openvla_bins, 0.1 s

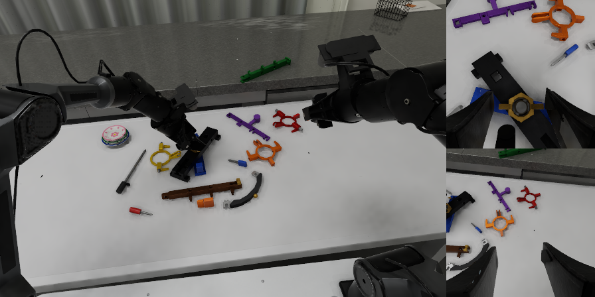R 188 -67 544, -13 4 99, 96 -22 14, 45. L -72 -27 776, 60 37 71, 41 62 -67, 57. Camera 582, -4 -72 -70

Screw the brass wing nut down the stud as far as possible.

128 128 128 128 128 128 114 129 130 120 126 129 138 147
